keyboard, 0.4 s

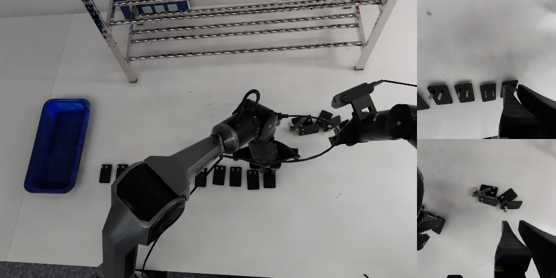R 210 745 324, -27 90 36, 90 10 42, 23. L 36 791 255, 12 98 -14, 99 -14 -9, 19. Camera 823, -13 91 39, 99 14 0

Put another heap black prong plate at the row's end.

R> a13 f32 w19 i1 q1 L> d1 r19 w1 i1 l1 z9
